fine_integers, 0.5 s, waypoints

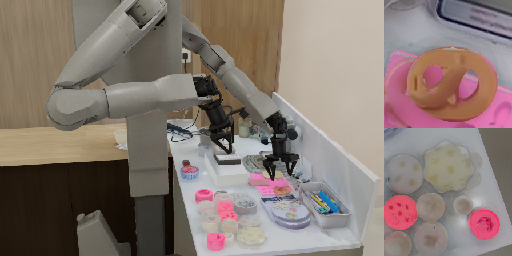R 255 -381 346, 39 -14 -91, -34 -94 0, 89. L 549 -103 80, 7 -21 -97, -95 -31 0, 89. Base. Camera -88 -1742 918, 15 93 -34, 99 -16 0
25501,-38087,34648,29565,-5233,6430,8887,54894,-10298,7955,24269,-17603,2765,8873,0,0,0

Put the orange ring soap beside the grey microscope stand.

25504,-38092,34644,29543,-5227,6443,8887,55181,-10804,7959,24172,-17710,2946,8872,-10,10,3
